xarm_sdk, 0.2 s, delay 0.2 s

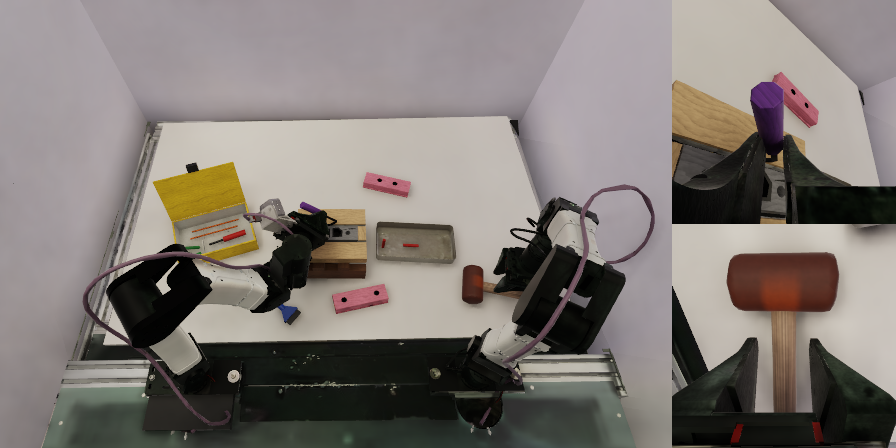R 198 -391 67, -9 2 -100, 97 -21 -9, 45. L 332 36 144, 99 -11 -11, 1 -69 72, 16. Camera -177 -4 944, 52 0 -85, -1 -100 0
right.set_servo_cartesian([197.8, -391.2, 66.6, -174.8, -0.2, 77.8])
right.set_gripper_position(414)
left.set_servo_cartesian([332.2, 35.9, 144.1, 98.7, -42.9, 77.7])
left.set_gripper_position(144)

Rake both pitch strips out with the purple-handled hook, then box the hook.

right.set_servo_cartesian([198.0, -391.2, 66.7, -174.8, -0.2, 77.8])
right.set_gripper_position(421)
left.set_servo_cartesian([332.7, 28.7, 162.9, 95.1, -40.0, 79.8])
left.set_gripper_position(0)
